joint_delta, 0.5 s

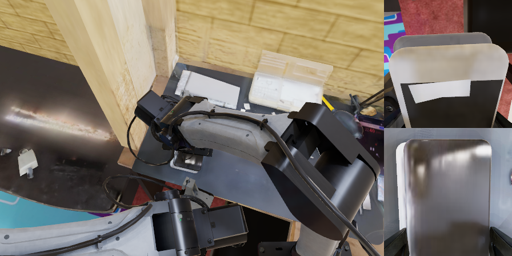R joints 49 109 69 -43 19 60, 276 9 26, 32 -12 -94, -21 -98 6, 71. L joints -80 74 49 -65 0 -56, 35 38 85, 0 0 -100, -41 -91 0, 60. Camera 0 15 703, 42 -1 -91, -2 -100 0

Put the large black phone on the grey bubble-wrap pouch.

R501474524477502500460 L500500500500500500460
